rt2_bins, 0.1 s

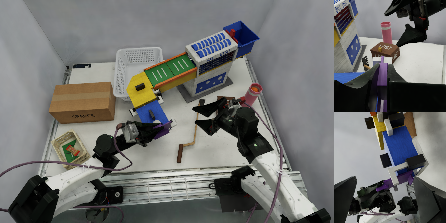R 234 -131 252, 74 62 -26, -20 -17 -96, 83. L 194 23 257, 31 -91 28, -93 -35 -12, 12. Camera -141 10 932, 51 -3 -86, -7 -100 -1

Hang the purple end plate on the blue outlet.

0 128 128 128 128 128 128 0 128 128 126 128 128 128 255
